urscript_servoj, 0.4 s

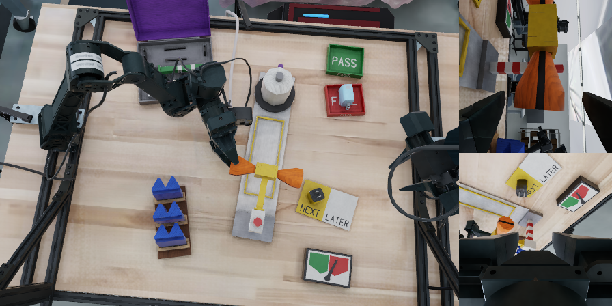R joints 26 45 61 -71 1 1, -81 -287 241, -24 52 -82, -91 -42 0, 41. L joints 17 124 51 64 79 -82, -51 30 118, -89 -46 -2, -2 -1 100, 74. Camera -258 27 964, 26 2 -97, 8 -100 0
servoj([0.4513, 0.7898, 1.0712, -1.2426, 0.0130, 0.0182]) # right
rq_move(123) # right
servoj([0.2900, 2.1577, 0.8983, 1.1213, 1.3819, -1.4355]) # left
rq_move(20) # left

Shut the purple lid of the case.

rq_move(121) # right
servoj([0.2971, 2.1014, 0.9104, 0.8910, 1.3801, -1.2606]) # left
rq_move(19) # left
